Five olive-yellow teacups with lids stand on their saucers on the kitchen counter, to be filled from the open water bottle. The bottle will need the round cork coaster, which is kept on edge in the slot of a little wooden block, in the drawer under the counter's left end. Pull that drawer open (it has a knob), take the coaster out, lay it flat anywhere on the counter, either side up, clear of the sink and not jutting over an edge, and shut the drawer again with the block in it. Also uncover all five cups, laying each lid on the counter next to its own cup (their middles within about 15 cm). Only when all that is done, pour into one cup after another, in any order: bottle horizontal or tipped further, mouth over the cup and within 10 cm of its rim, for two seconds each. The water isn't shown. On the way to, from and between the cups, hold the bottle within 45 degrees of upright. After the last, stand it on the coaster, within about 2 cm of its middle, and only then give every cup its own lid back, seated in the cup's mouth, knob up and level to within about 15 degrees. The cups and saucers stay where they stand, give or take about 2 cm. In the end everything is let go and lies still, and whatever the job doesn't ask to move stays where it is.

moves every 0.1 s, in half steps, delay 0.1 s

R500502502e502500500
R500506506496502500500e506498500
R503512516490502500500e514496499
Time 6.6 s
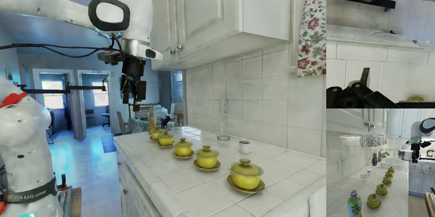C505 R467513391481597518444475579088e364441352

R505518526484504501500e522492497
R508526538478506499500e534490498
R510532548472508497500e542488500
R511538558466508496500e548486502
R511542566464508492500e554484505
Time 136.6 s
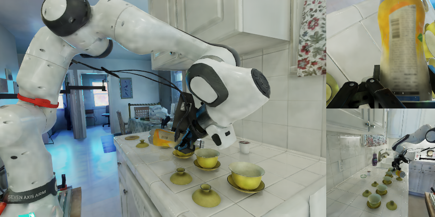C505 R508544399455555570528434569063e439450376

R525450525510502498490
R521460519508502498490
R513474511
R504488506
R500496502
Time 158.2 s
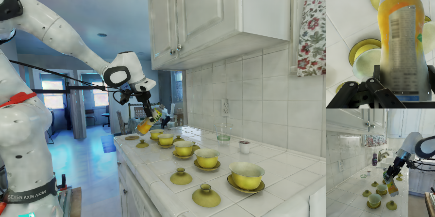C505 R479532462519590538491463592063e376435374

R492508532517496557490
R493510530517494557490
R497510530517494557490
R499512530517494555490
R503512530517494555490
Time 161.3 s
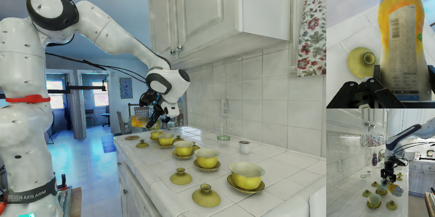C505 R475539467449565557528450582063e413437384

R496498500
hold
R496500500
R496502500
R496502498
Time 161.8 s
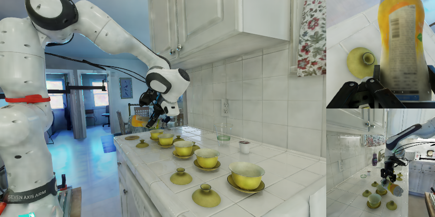C505 R475538468450565557528450582063e413437384

R496504498
hold
hold
hold
hold
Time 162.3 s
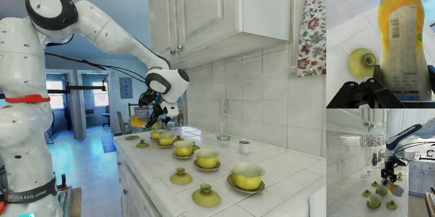C505 R474538467449565557528451582063e413437384

hold
hold
hold
R504496502495500486490
R504494500493500474490
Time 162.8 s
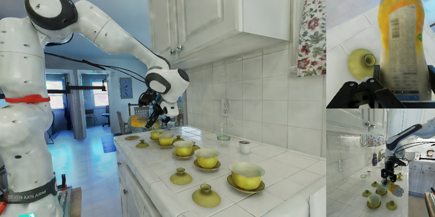C505 R474538467450565557528450582063e410437384

R504488500488500461490
R500486494486498451490
R499484488483498447490
R501484484481500445490
R505486482481500445490
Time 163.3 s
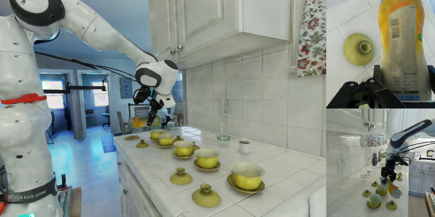C505 R476536469470580553514449585063e400435381

R511486481481500445490
R515486481481500445490
R519486481483502447490
R523484483483502447490
R525484483483502447490
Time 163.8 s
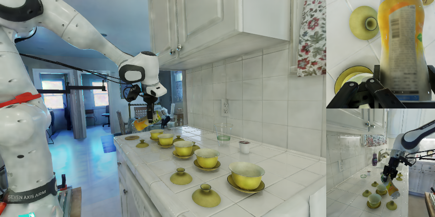C505 R479533467500589545498455589063e386434376

R525480487483500445490
R527478489483500445490
R517464515483500447490
R510454540484500451490
R495456564488500463490
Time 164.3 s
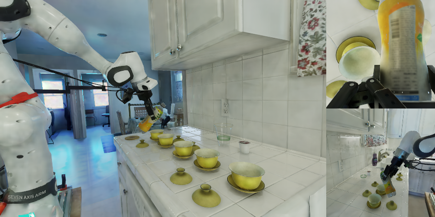C505 R482528469530588537485466593063e377435376

R486462577491500474490
R486472577493500482490
R486488581498500494490
R486502583500500502490
R486514585502500508490
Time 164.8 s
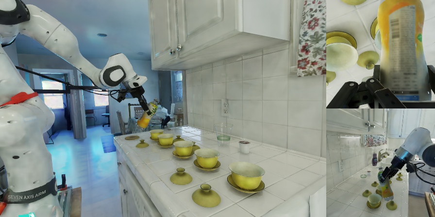C505 R474525482539586534482471594063e373436380

R480526589505500522490
R478532587508500532490
R487524571507498530490
R485518557510498538490
R480514547512496545490
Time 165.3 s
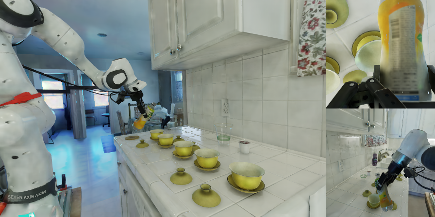C505 R469531492528589536489465593063e380435384

R476510539512494551490
R480506535515492553490
R484506533515490555490
R486508533517490555490
R488508533517490555490
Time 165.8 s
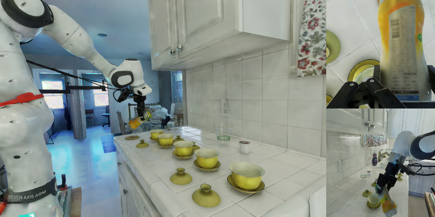C505 R463534494499590544503457590063e388434385

R492510532517492555490
R493510530519492555490
R497508530519492555490
R503508528519492555490
R509508524519494555490
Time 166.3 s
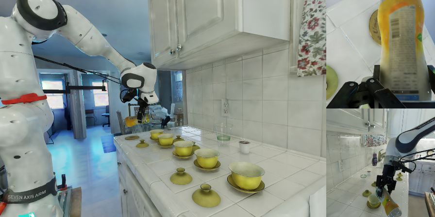C505 R459537495469580551518452586063e399435387

R515506521518494547490
R519506519516494541490
R519500519513494527490
R517496517511494518490
R515492515508494510490
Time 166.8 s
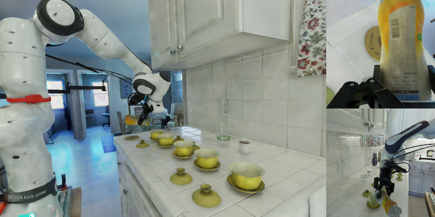C505 R459540496453568556529452583063e410438389

R511488514506494506490
R511488512506496506490
R510490510506496504490
R512494507504496504490
R510500504
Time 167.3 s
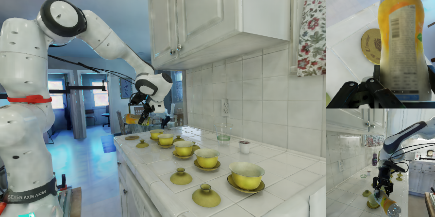C505 R460538498451566557528451582063e413438390

R508502502
R504504500
hold
hold
R496498496
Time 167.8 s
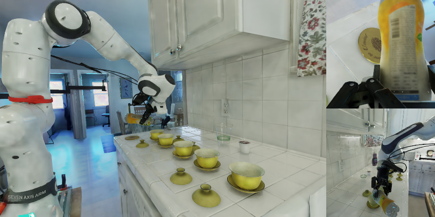C505 R461539498449565557529450582063e415439390

R496498496
R496500496
R498500496
R498500496
R498500496
R498498498
R496498498
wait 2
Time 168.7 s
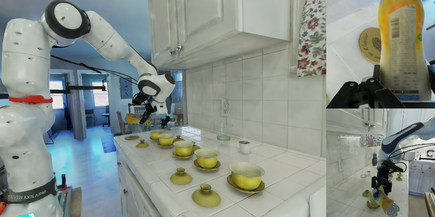C505 R461538498449565557528450582063e415439390

R496502498
R496502498
R498504498
R498504498
hold
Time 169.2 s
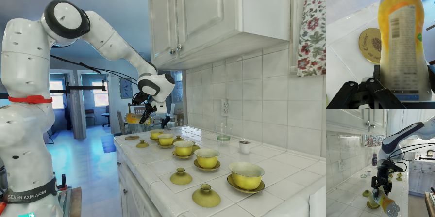C505 R461538498449565556528450582063e415439390

hold
hold
hold
hold
hold
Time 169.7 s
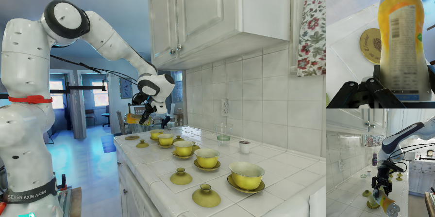C505 R461538498449565556528451582063e415439390

hold
hold
R502500500497500486490
R502500500493500472490
R504498500490502458490
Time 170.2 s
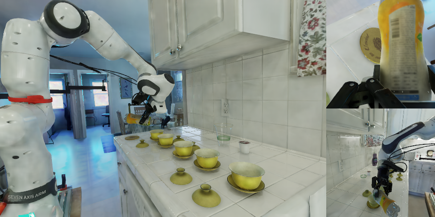C505 R461539498452568555526451583063e412438390

R500496500488502449490
R502494496487502445490
R504496494485500445490
R510498490485500445490
R516500489487502445490
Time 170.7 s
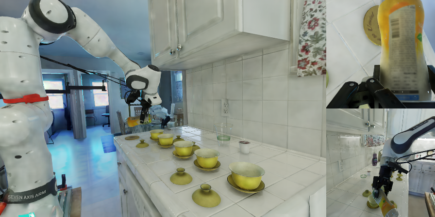C505 R462538498477584549509452587063e401436388

R522500489487502445490
R523500487487500445490
R526498489487500445490
R526498489487500445490
R524496493487500447490
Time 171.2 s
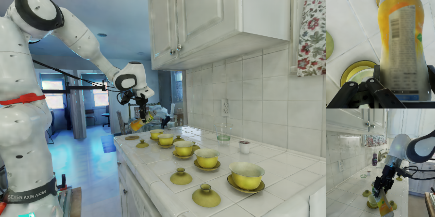C505 R467537497510591540494460591063e392435387

R522494493487500447490
R502490504485502447490
R483484515485504447490
R457480530483506447490
R444476537483506447490
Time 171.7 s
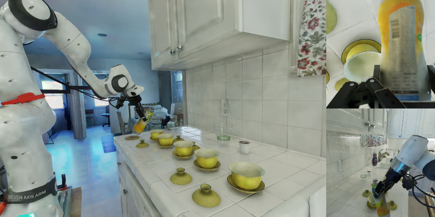C505 R464536499540586531484474595063e382436389

R442476539483508445490
R446474537481510443490
R452472540481512441490
R454470546481514439490
R456472548483512439490
